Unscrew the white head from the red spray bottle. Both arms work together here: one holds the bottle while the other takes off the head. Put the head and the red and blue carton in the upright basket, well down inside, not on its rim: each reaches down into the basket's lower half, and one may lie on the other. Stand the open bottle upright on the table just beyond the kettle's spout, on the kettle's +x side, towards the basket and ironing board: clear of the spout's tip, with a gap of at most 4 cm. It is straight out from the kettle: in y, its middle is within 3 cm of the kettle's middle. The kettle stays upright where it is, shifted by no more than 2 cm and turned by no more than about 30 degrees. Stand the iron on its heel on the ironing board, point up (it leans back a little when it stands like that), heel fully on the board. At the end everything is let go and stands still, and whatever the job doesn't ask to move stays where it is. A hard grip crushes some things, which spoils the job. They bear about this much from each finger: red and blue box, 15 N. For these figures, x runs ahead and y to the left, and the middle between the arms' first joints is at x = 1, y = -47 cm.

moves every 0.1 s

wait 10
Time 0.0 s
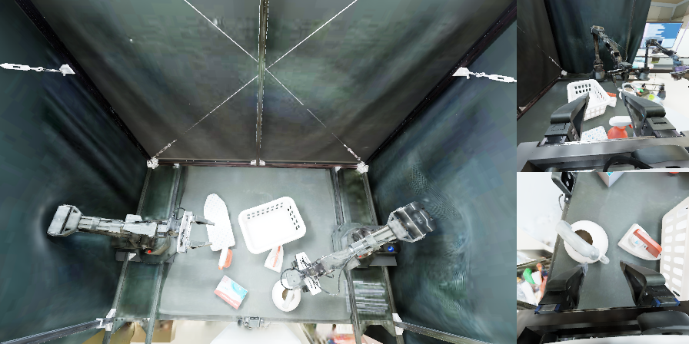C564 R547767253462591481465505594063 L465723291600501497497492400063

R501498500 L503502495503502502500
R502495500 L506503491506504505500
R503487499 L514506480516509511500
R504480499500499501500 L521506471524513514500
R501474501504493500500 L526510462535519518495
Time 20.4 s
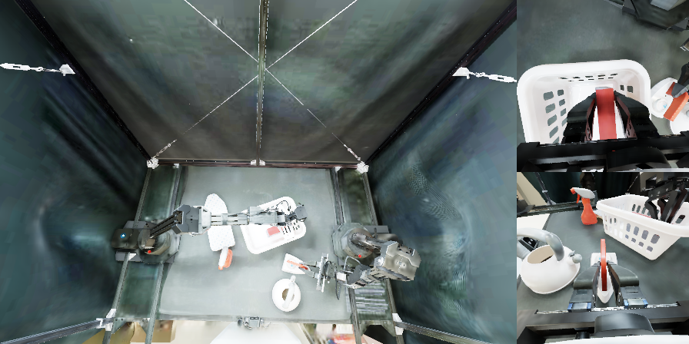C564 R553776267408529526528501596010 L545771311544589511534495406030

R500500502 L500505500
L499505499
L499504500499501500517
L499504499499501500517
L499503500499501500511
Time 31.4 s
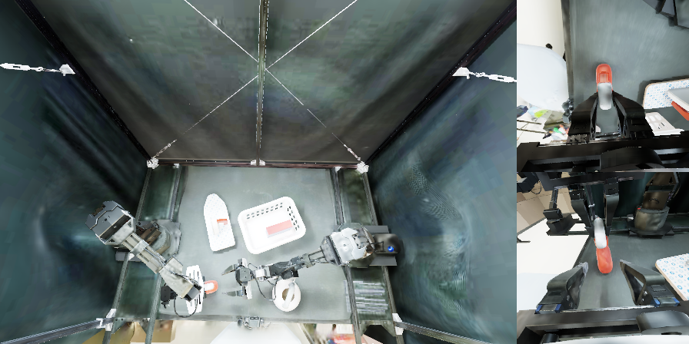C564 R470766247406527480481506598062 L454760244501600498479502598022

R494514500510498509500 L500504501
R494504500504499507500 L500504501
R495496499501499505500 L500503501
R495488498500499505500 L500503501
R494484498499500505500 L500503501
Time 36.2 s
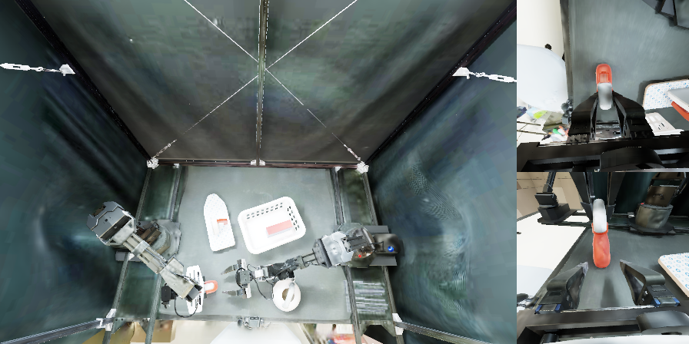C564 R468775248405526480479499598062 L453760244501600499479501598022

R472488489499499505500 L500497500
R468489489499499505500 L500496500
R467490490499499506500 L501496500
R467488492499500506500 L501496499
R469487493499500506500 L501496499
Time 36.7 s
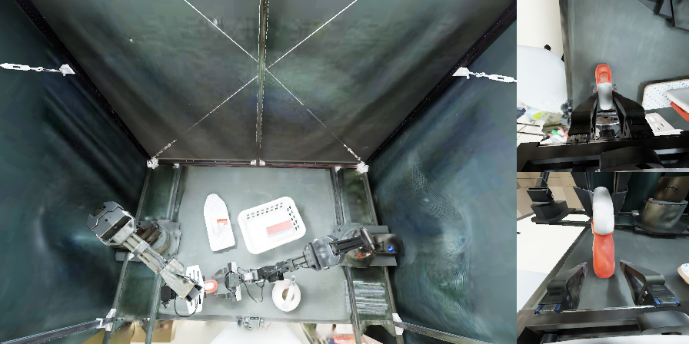C564 R457781245406526480479499598062 L453760244500600500479500598022

R475484493499500506500 L501496499
R481481495499500506500 L501496499
R487478495499500506500 L502496498
R490477497499500505500 L502496499
R491475497499500506460 L502496499
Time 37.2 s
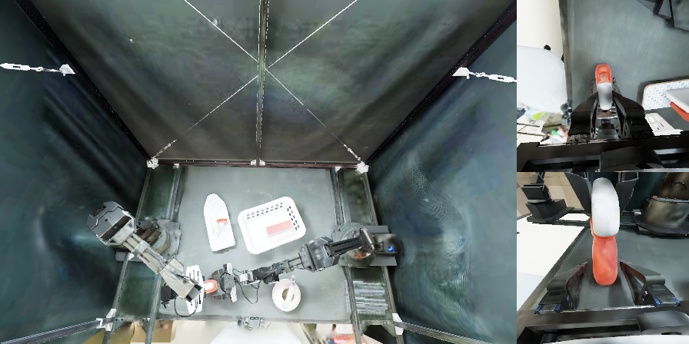C564 R453782244406527480479499598056 L453760244500600500479500598022

R492476497499500506460 L502496499
R493475496499500506460 L502496499
R493476496499500506460 L502496498
R493475495498500506460 L502496499
R493476496498500506490 L503496498
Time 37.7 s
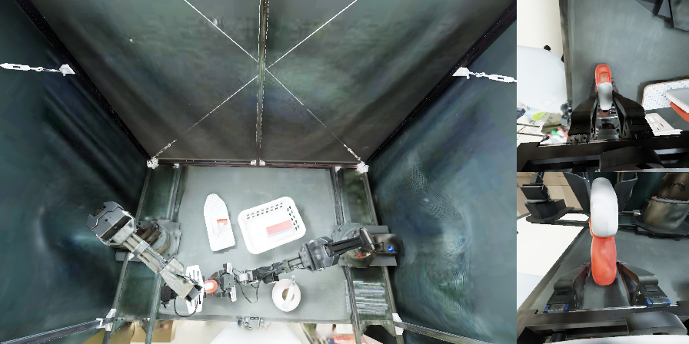C564 R453782244406527480479499598049 L453760244500600500479500598022

R493476496499500506490 L502496498499492499490
R493476496499500506490 L502497498499484499490
R493476496498500506490 L502496499499465498490
R494477496498500505490 L502496498499450498490
R494477496499500505490 L502496498500442499490
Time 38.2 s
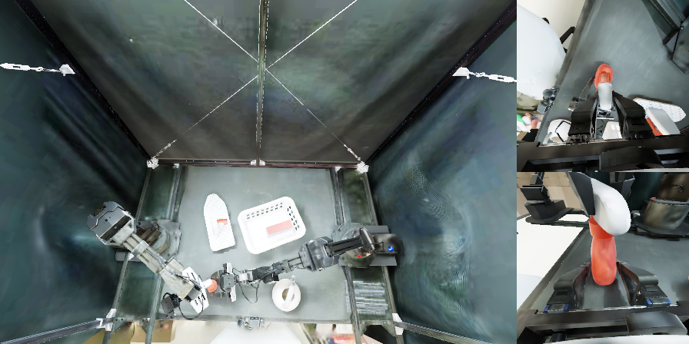C564 R453782245405526480479499598049 L453760245500600500435500576022

R494477495499499505490 L503496498500440499490
R494477495499499506490 L503495497500439499490
R494477494499499506490 L503495498499438498490
R494476495498500505490 L503495498500438498490
R494476495498500505490 L503496498500438498490
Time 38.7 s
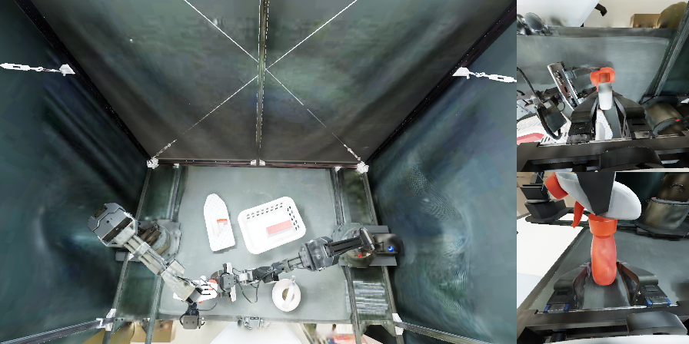C564 R453782245406526480479498598049 L452759244500600500401500486022

R494476494498500506490 L502497498499440499490
R494475495498500506490 L502497498499442499490
R494475494498500506490 L502497498499456499490
R494476494499499506490 L502497498499469499490
R494474494499499506490 L503494498499485499490
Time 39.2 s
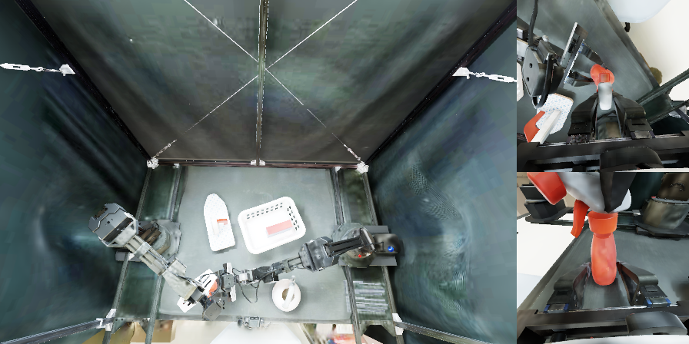C564 R453782245406527480479498598049 L452758244500600500435500424022

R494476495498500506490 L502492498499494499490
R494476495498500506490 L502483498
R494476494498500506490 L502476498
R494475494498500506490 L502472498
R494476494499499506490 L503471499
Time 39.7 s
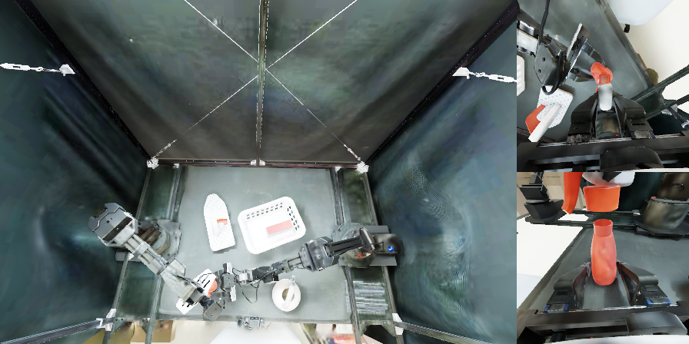C564 R453782245406526480479499598049 L452752244498600501437499422015

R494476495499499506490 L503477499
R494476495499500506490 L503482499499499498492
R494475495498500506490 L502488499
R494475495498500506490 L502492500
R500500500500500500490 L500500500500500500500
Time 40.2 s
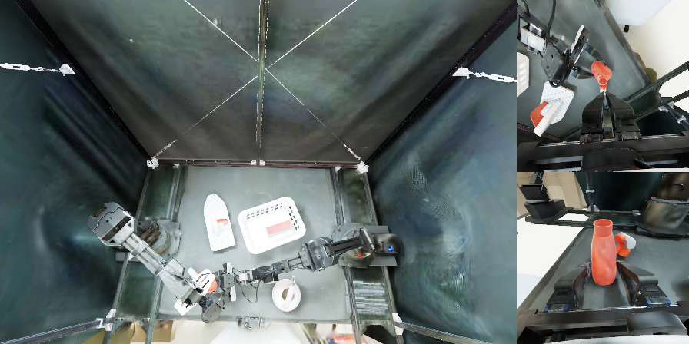C564 R453782245406526480479499598049 L452748244498600501437499422000

R500500500
R499497499
R499496499
R499496499 L497500503499500498514
R499496499 L494500506498500497507
R500491499 L485501513496499494512
R500485499 L478502518495499492507
R503470498 L473503521493499491518
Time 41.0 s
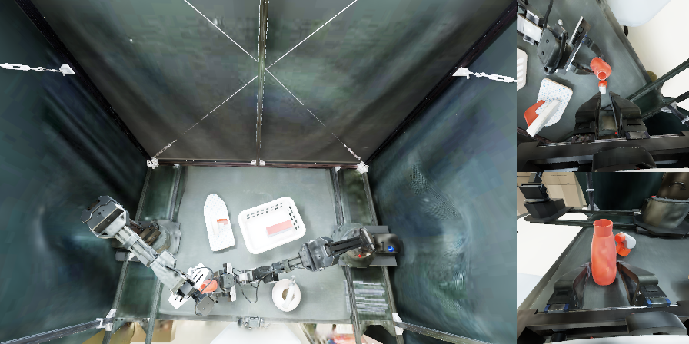C564 R453782245406528481479499598049 L447749248504600496438499422016

R506455498 L472504523493499490514
R514439497499500503490 L472506522493498490519
R520425495499500506490 L472508521493499490512
R528419493498500507490 L476513518493499490513
R536420490498499507490 L480518516494499491508
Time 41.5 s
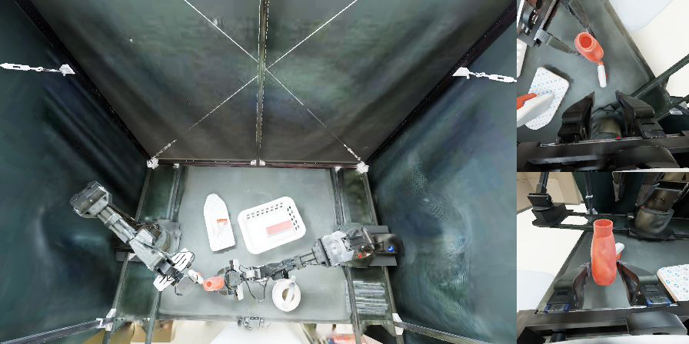C564 R463768247407532483481498598049 L435751257520597485440500420042

R545429491498499506490 L486525511494499492506
R550435495498500506490 L490530507494499492500
R556445500498502506490 L494534505495499492500
R561452504498503507490 L496535503495500493500
R564462510498505507490 L497532502496500494500
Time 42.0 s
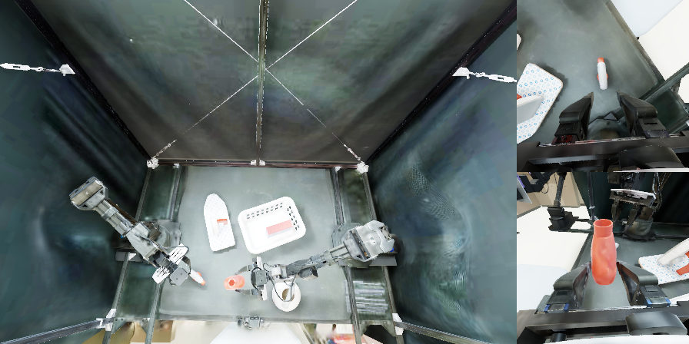C564 R488751250406530485484499599049 L432763259532592476441500419046

R565469514498506506490 L497528502497500495500
R566476519499508505490 L498520502498500497500
R565482523499509505490 L498515501499500498500
R565489526499510505490 L498510501
R564494530499511504490 L498507501
